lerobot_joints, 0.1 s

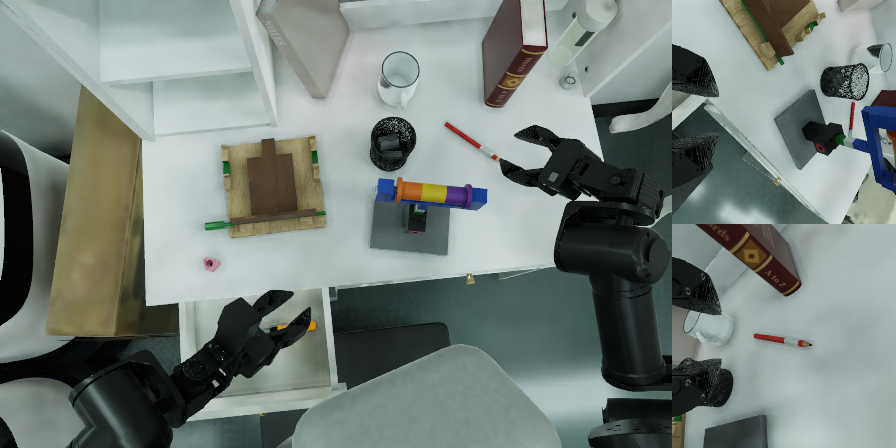R joints 1 -29 -6 -121 -148 -40 -69, 483 -316 153, 58 31 -75, -75 56 -34, 45. L joints 42 60 3 -154 52 43 7, 242 105 133, 43 -59 -68, -72 -68 14, 36. Camera 201 41 1003, 20 -2 -98, -10 -99 0
{"right_j1.pos": 1.1, "right_j2.pos": -29.0, "right_j3.pos": -6.1, "right_j4.pos": -121.3, "right_j5.pos": -147.8, "right_j6.pos": -40.3, "right_j7.pos": -68.9, "right_grip.pos": 49, "left_j1.pos": 42.1, "left_j2.pos": 60.4, "left_j3.pos": 3.2, "left_j4.pos": -153.8, "left_j5.pos": 51.9, "left_j6.pos": 43.1, "left_j7.pos": 6.5, "left_grip.pos": 39}

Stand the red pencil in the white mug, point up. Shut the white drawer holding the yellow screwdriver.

{"right_j1.pos": -4.7, "right_j2.pos": -29.6, "right_j3.pos": -2.0, "right_j4.pos": -117.3, "right_j5.pos": -146.0, "right_j6.pos": -46.2, "right_j7.pos": -71.8, "right_grip.pos": 47, "left_j1.pos": 47.9, "left_j2.pos": 60.7, "left_j3.pos": 5.4, "left_j4.pos": -154.6, "left_j5.pos": 49.7, "left_j6.pos": 41.3, "left_j7.pos": 7.3, "left_grip.pos": 39}
